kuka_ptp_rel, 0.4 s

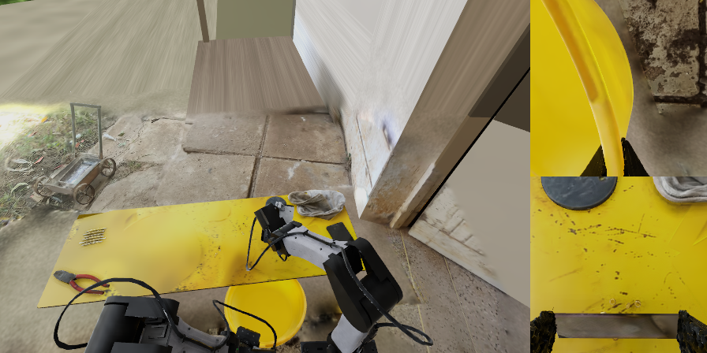R joints 32 95 54 -20 25 37, 359 -93 72, 59 -13 -79, -22 -98 0, 78. L joints -94 88 22 -13 -25 18, 53 17 -34, 39 -20 -90, -84 31 -44, 8. Camera -101 -18 868, 67 -2 -74, -3 -100 0

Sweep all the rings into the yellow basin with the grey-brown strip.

R: PTP_REL {A1 -4.12, A2 9.65, A3 4.58, A4 7.12, A5 -0.96, A6 -1.48}
R: GRIP(37.3)
L: GRIP(0.0)
